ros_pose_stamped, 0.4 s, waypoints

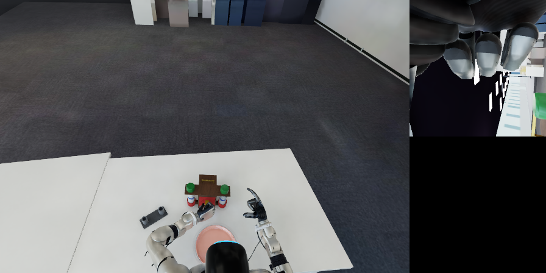R 302 -134 258, 16 95 28, -95 22 -22, 83, tips -25 -41 123, -24 -153 118, -1 -82 78, 13 -84 73, 29 -89 66. L 378 21 78, 80 -4 -60, -4 -100 1, 26, tips 20 71 133, 19 109 132, 20 80 82, 32 83 75, 44 86 63. Camera -127 66 1125, 68 -3 -73, -1 -100 3
right_pose: {position: {x: 0.3017, y: -0.1339, z: 0.2580}, orientation: {x: -0.439, y: 0.411, z: 0.444, w: 0.664}}
right_gripper: {position: 0.0834}
right_thumb: {thumb_x: -0.0251, thumb_y: -0.0413, thumb_z: 0.1232}
right_index: {index_x: -0.0242, index_y: -0.1526, index_z: 0.1175}
right_middle: {middle_x: -0.0013, middle_y: -0.0822, middle_z: 0.0777}
right_ring: {ring_x: 0.0131, ring_y: -0.0843, ring_z: 0.0733}
right_little: {little_x: 0.0285, little_y: -0.0885, little_z: 0.0664}
left_pose: {position: {x: 0.3781, y: 0.0214, z: 0.0778}, orientation: {x: 0.895, y: -0.015, z: 0.446, w: 0.013}}
left_gripper: {position: 0.0262}
left_thumb: {thumb_x: 0.0204, thumb_y: 0.0705, thumb_z: 0.1333}
left_index: {index_x: 0.0188, index_y: 0.1092, index_z: 0.1317}
left_middle: {middle_x: 0.0195, middle_y: 0.0801, middle_z: 0.0824}
left_ring: {ring_x: 0.0322, ring_y: 0.0826, ring_z: 0.0745}
left_little: {little_x: 0.0443, little_y: 0.0856, little_z: 0.0631}

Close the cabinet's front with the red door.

right_pose: {position: {x: 0.3017, y: -0.1336, z: 0.2582}, orientation: {x: -0.439, y: 0.411, z: 0.444, w: 0.664}}
right_gripper: {position: 0.0856}
right_thumb: {thumb_x: -0.0248, thumb_y: -0.0419, thumb_z: 0.1235}
right_index: {index_x: -0.0239, index_y: -0.1521, index_z: 0.1179}
right_middle: {middle_x: -0.0013, middle_y: -0.0822, middle_z: 0.0778}
left_pose: {position: {x: 0.3424, y: 0.0308, z: 0.0773}, orientation: {x: 0.894, y: -0.020, z: 0.447, w: 0.013}}
left_gripper: {position: 0.0311}
left_thumb: {thumb_x: 0.0206, thumb_y: 0.0711, thumb_z: 0.1331}
left_index: {index_x: 0.0188, index_y: 0.1088, index_z: 0.1316}
